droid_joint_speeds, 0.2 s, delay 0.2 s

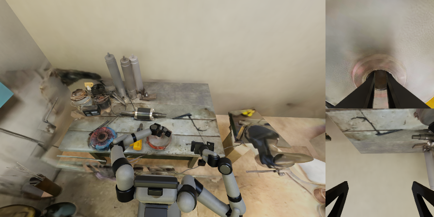R joints 52 72 127 -141 6 -67 -69, 278 -264 368, 79 -3 -62, 4 100 1, 89. L joints -53 24 -66 -93 -25 36 -78, 472 19 77, -1 -1 -100, -93 36 0, 16. Camera -118 -27 1218, 62 1 -79, 3 -100 1

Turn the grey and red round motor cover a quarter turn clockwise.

[0.00, 0.00, 0.00, 0.00, 0.00, 0.00, 0.00, 0.01, -0.04, 0.07, -0.01, 0.05, -0.11, -0.78, 0.01, 0.53]
